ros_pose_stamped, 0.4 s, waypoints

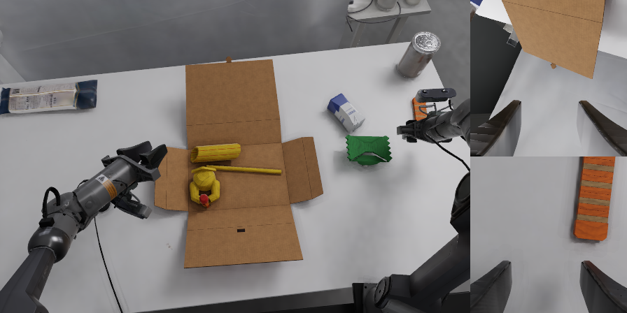R 387 -497 62, 36 -4 -93, -12 -99 -1, 54. L 366 159 188, 69 -63 -36, 49 77 -41, 41. Camera -2 3 875, 43 -3 -90, -12 -99 -3
right_pose: {position: {x: 0.3867, y: -0.4968, z: 0.0624}, orientation: {x: 0.981, y: -0.062, z: 0.183, w: 0.008}}
right_gripper: {position: 0.0538}
left_pose: {position: {x: 0.3657, y: 0.1591, z: 0.1877}, orientation: {x: 0.116, y: 0.816, z: -0.317, w: 0.469}}
left_gripper: {position: 0.0413}

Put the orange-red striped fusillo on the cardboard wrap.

right_pose: {position: {x: 0.3922, y: -0.5393, z: 0.0553}, orientation: {x: 0.973, y: -0.115, z: 0.198, w: 0.027}}
right_gripper: {position: 0.0539}
left_pose: {position: {x: 0.3656, y: 0.1591, z: 0.1874}, orientation: {x: 0.116, y: 0.816, z: -0.316, w: 0.470}}
left_gripper: {position: 0.0399}
